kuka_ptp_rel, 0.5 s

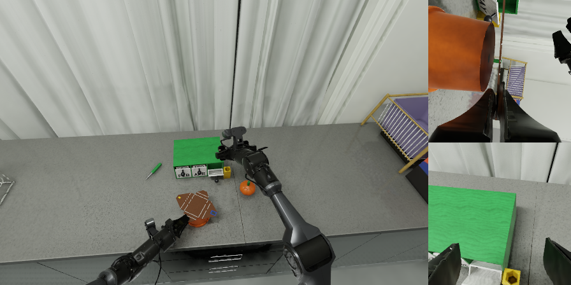R joints 18 98 -97 -1 37 10, 485 -119 222, 79 27 -55, 26 -96 -10, 69. L joints -34 75 -16 18 -47 -108, 259 54 101, 69 -71 -13, 11 -8 99, 1. Camera -50 -27 854, 66 -4 -75, -7 -100 0

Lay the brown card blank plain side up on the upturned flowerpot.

R: GRIP(68.5)
L: PTP_REL {A1 0.36, A2 0.32, A3 0.22, A4 0.44, A5 -0.60, A6 -0.26}
L: GRIP(0.0)
